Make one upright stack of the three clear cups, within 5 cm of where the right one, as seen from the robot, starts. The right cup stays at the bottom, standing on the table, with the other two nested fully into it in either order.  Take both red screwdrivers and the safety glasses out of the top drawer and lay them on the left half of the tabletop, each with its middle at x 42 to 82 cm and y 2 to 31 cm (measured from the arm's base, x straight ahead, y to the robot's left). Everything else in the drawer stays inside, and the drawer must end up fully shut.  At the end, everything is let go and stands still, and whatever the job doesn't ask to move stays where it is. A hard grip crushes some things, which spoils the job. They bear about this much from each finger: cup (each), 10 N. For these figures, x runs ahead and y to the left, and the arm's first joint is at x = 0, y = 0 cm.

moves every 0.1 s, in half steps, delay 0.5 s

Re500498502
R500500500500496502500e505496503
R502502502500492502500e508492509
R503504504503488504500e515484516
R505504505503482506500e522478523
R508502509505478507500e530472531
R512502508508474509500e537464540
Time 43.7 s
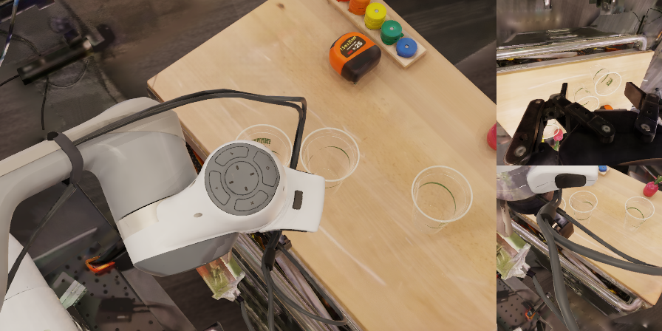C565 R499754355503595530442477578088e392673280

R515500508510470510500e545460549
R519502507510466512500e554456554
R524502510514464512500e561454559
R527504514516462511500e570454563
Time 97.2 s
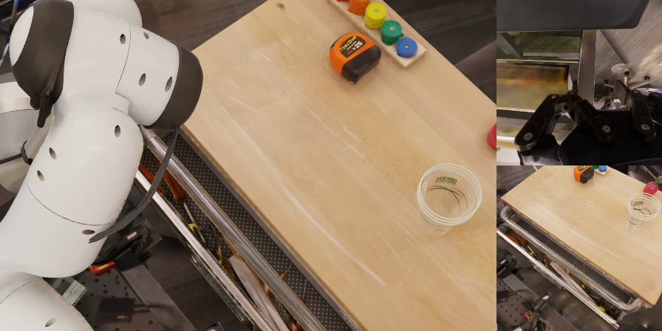C565 R433838422560575528446513583060e458693372

R542514389481520485500
R540514388481520485500
R540514386481520485500
R542514389481518485500e515514504
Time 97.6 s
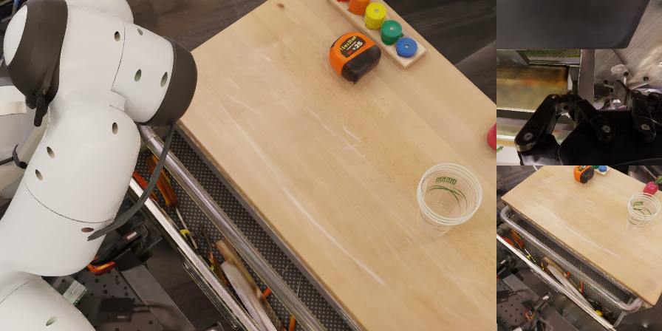C565 R431838420560575528446513583060e457693373

R547514393481518485500e517514503
R549514394479518485500
R549516394479518485500
R549516394479518485500
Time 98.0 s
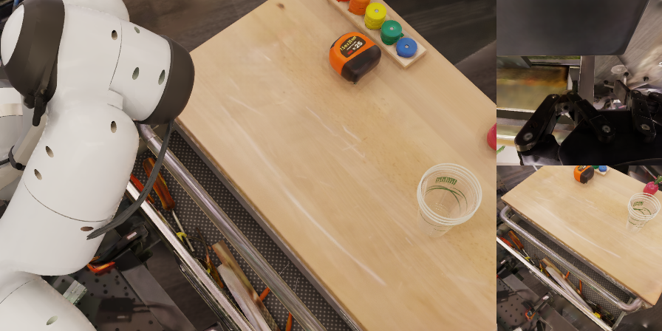C565 R429838418560575528446513583060e456693373

R549516394479518485500
R549516394480518487500
R549516394480518487500
R535512421480518487500
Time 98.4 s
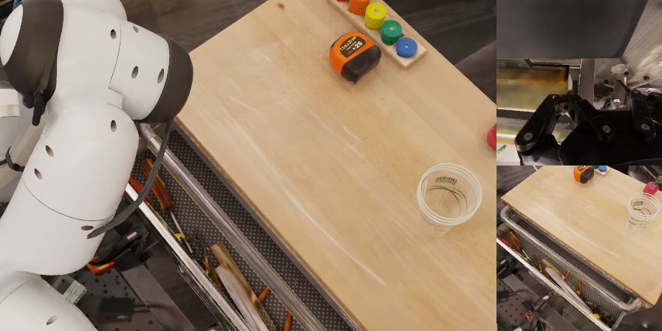C565 R429838418561574528446513583060e456693374

R522508448480518487500
R521508454480518487500
R507504481480516487500
R493502507482512487500
R490500512484508489500
R488490522490490488500
R489482528496472487500
R492472534500458486500
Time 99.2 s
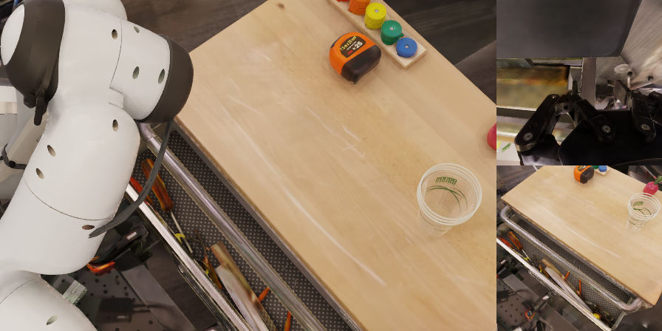C565 R429838418563574524450515585060e455694374

R497462541503450483500
R502454538507446483500
R506450537507444483500
R511452531508444485500
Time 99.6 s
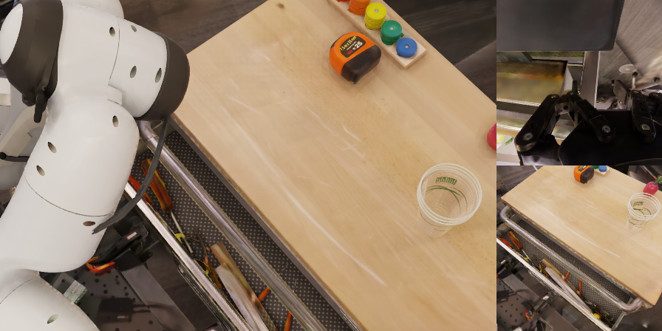C565 R429837420565573523449519584060e454694375

R514454524508444485500
R522454512500454488500
R525454504494462489500
R537452480481482493500
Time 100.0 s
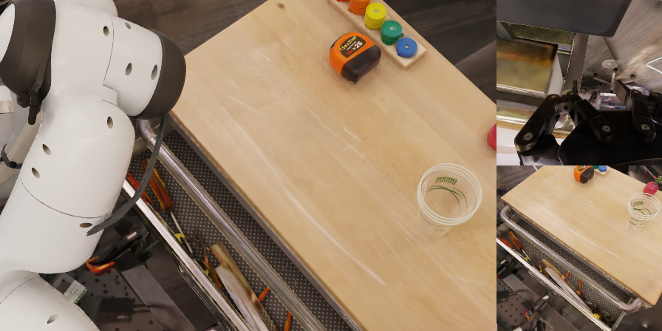C565 R427832426561567542431519570060e453691373

R548450459469498497500
R539456465473504496500
R541456455473510496500
R541460444469514497500
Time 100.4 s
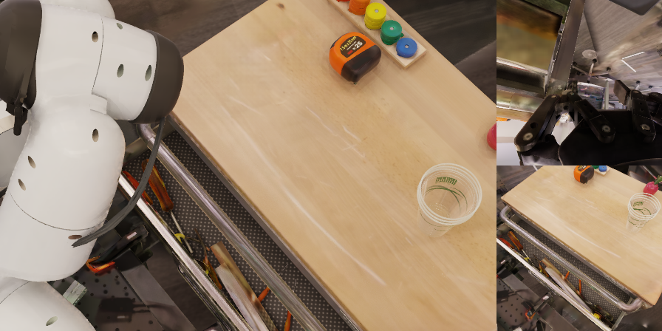C565 R429828427552565556418521552060e453684366

R535466445471514499500
R541464440469514499500
R546464435467514499500
R541466444469512499500
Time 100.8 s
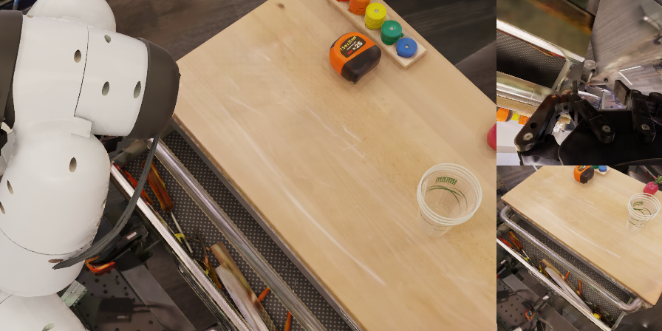C565 R436824421551572547417527549060e452675357

R545464442467514499500
R546464437465514500500
R542466446470512501500
R543466444470512501500
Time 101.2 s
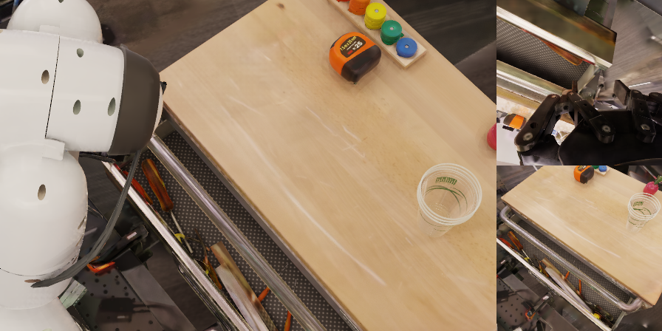C565 R441822411553580529421534551060e448669348

R547466439468514501500
R540468447472512501500
R548466447468512501500
R554466446466512502500
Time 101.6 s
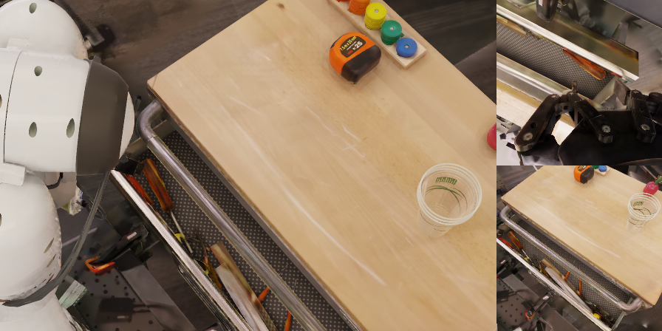C565 R448819400553584510425541552060e441663340

R546470458470510503500
R545474466478512514460
R544478472486516523460
R545480478496520535460
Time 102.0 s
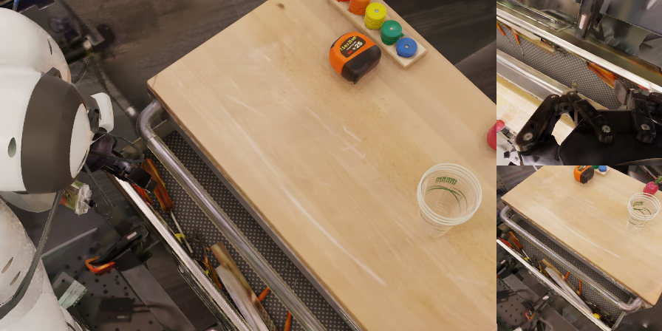C565 R454816390552585492429548552060e432660334

R544480486503522542460
R543480493507522543462
R540482495510520545472
R533484501509518543482
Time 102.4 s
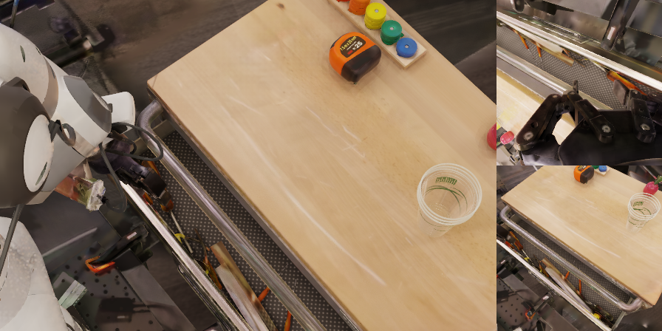C565 R461813382546586477431551552048e426659330

R523488504509514541492
R514490510508512535500
R500494514505506528500
R494496515500502524500
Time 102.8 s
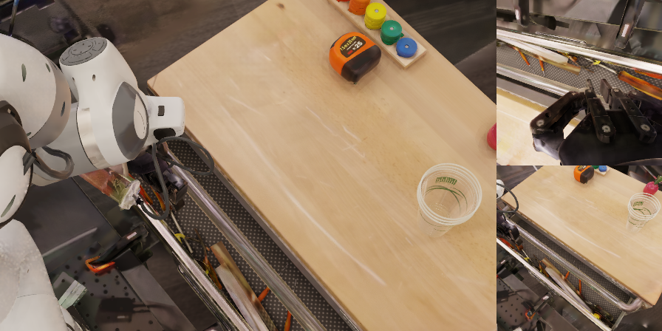C565 R470810379524594475432535564009e424658327

R490498514498502525500
R490498514499504529500
R494500515501504530500
R494500515501506530500
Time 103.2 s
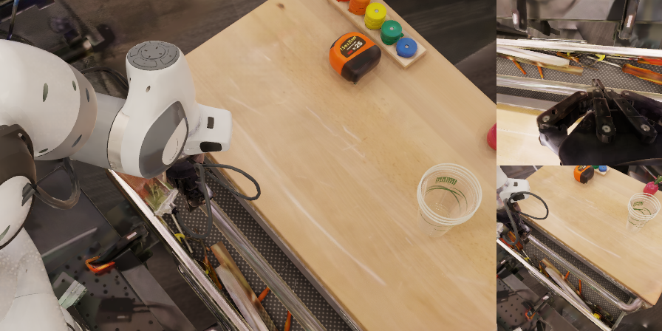C565 R476808378507598480434520573000e426658325

R492502515501504528500
R487504516498500523500
R483506517497496519500
R480506516497496517500
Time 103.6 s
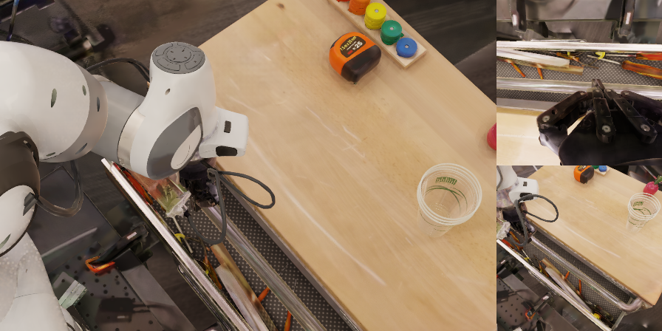C565 R478807377501598481436515575000e427658324

R480506516499496516500
R480504514498496514500
R484504515498496512500
R488504510499498508500
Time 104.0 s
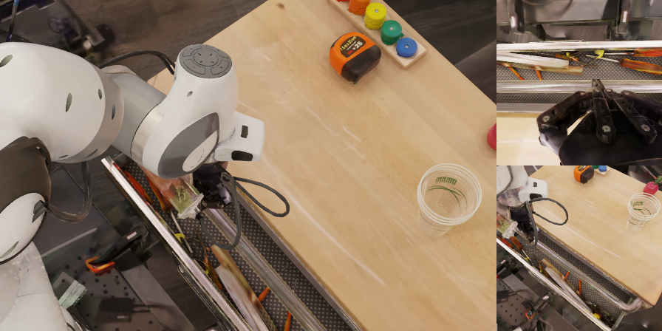C565 R480807377495598482438511578000e430658325

R491504508
R494502503
hold
hold
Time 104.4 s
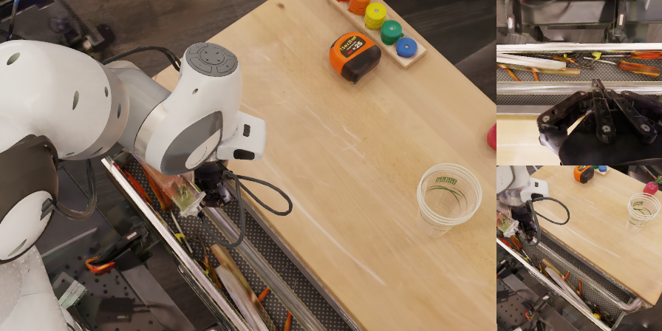C565 R478807378491598481437508577000e431658325

R502496498
R502496498
R501496496
R501496496
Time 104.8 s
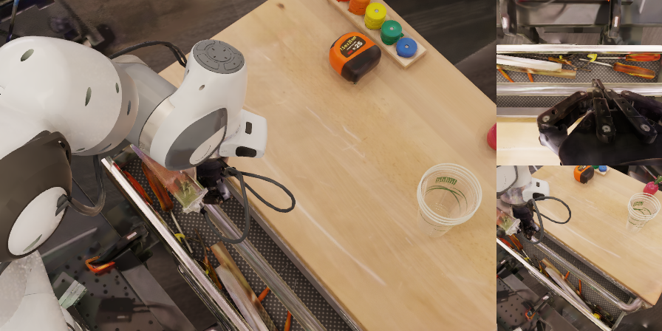C565 R477808379488597481436507577000e433659326

R501496496
R501496496
R502496498
R499498496
R499498496
R499500496
R499500496
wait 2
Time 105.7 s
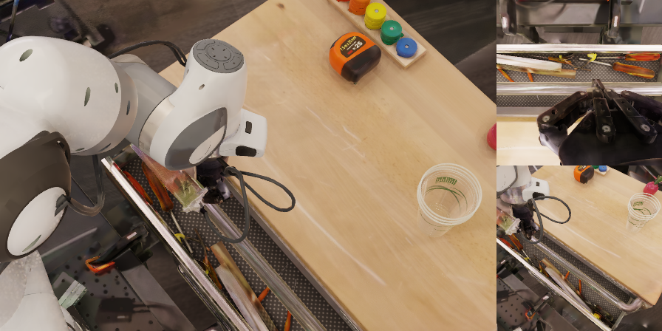C565 R477807380488598482436507577000e433658326

hold
hold
hold
R495524483498494502500
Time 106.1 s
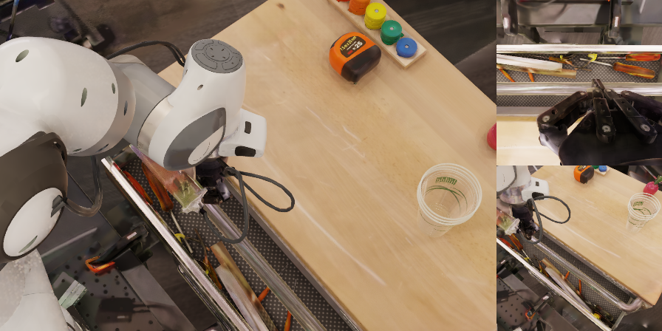C565 R477807379489598481436507577000e433658326

R490546463499488504500
R488560453499484504500
R492576453501482504500
R495582460503482504500
R497580468503484504500
R499566480503488506500
R503560491503492504500
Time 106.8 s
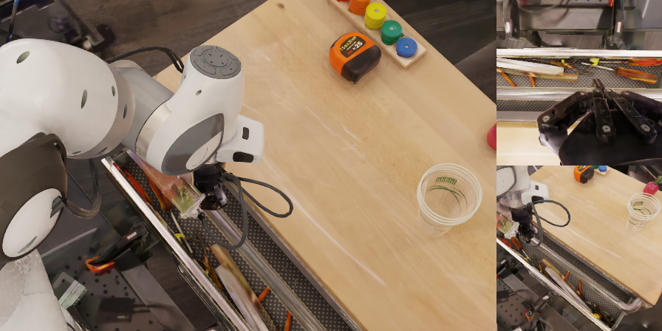C565 R475810375487597480434507575000e434659326

R504554499502494502500
R505550503
R503546506
R501542508
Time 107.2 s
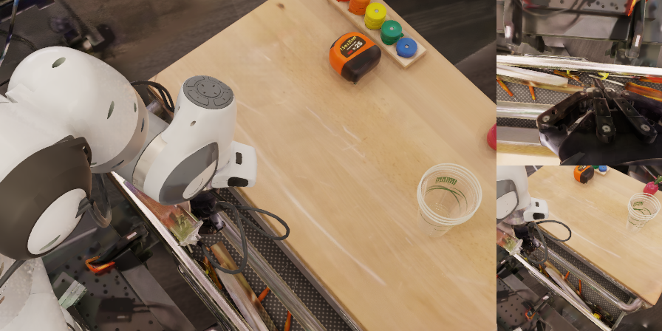C565 R473819368488597479430506571000e440660328

R503540508
R504538510
R500540510
R495540509
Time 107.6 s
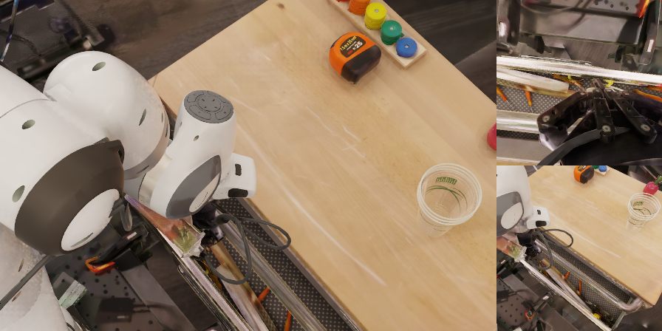C565 R473824367487597478428506569000e446661330

R493536507
R491530508
R491524508
R491522508
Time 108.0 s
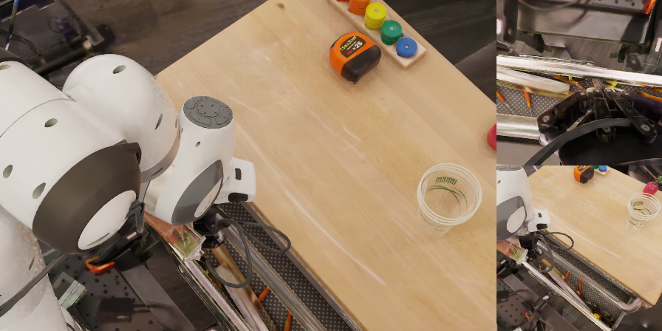C565 R474826366489597479428507569000e449663332

R491520508
R493518507
R495514505
R499508504
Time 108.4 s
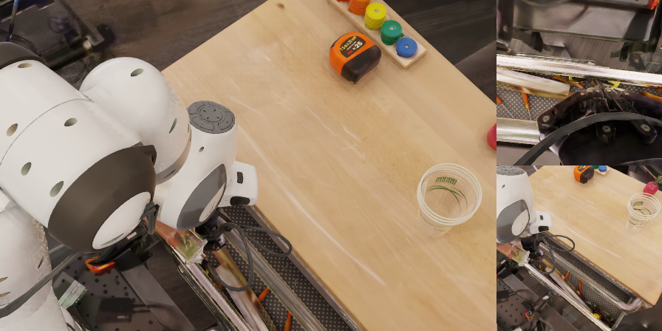C565 R474828366488597479428506569000e453664333

hold
R504498501
R506494501
R506494501
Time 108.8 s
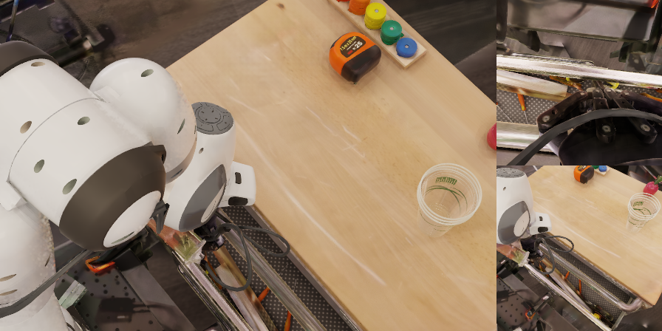C565 R473831367487597479428505569000e455665333

R506494499
R506494499
R506494499
R506494499
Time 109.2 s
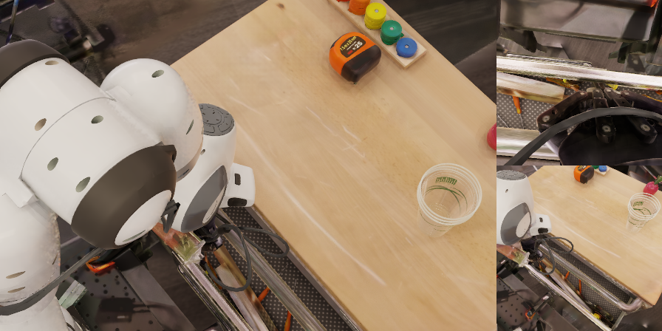C565 R472832368487597479428505569000e456666334

R504494499
R504494497
R502496498
R499496496
R497498496
R497500496
R495500497
R495500497
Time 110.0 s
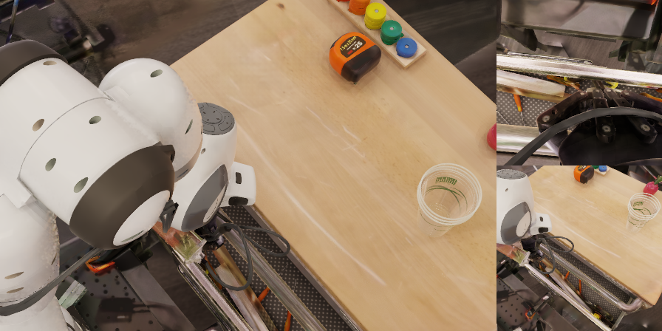C565 R473831368487597480428505569000e456666334

hold
hold
R500508502
R500516502
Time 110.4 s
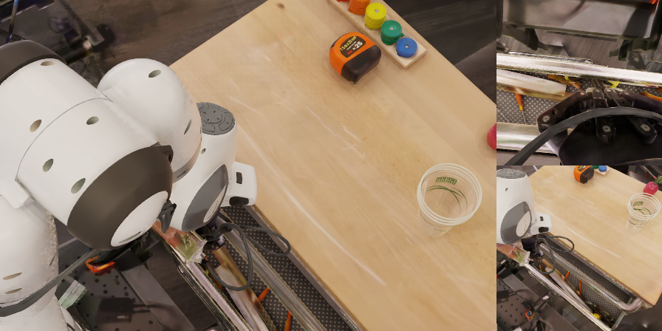C565 R473831368487597480428505569000e456665334

R500522502
R499522504
R497528507
R495532509
